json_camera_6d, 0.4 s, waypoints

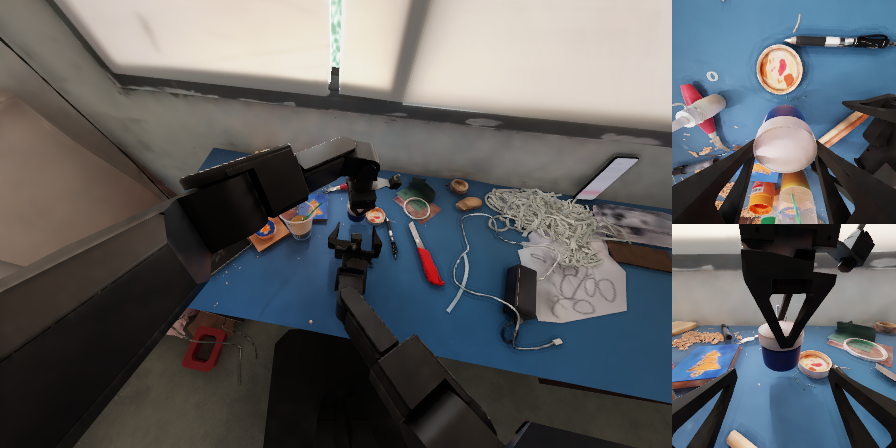R 59 12 629, 14 -84 53, 99 12 -7, 99. L 65 -57 636, -1 51 86, 9 86 -51, 62. Base. Camera 614, 1 -51 -86
{"right": {"position": [0.059, 0.012, 0.629], "rotation": [0.009, -0.534, -0.845, 0.990, 0.123, -0.067], "gripper": 0.099}, "left": {"position": [0.065, -0.057, 0.636], "rotation": [0.996, -0.075, 0.058, 0.094, 0.855, -0.510], "gripper": 0.062}, "base": [0.000, 0.000, 0.000]}

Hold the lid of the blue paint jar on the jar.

{"right": {"position": [0.064, -0.016, 0.643], "rotation": [0.031, -0.538, -0.842, 0.986, 0.155, -0.063], "gripper": 0.100}, "left": {"position": [0.065, -0.057, 0.636], "rotation": [0.995, -0.076, 0.059, 0.095, 0.855, -0.510], "gripper": 0.021}, "base": [0.000, 0.000, 0.000]}
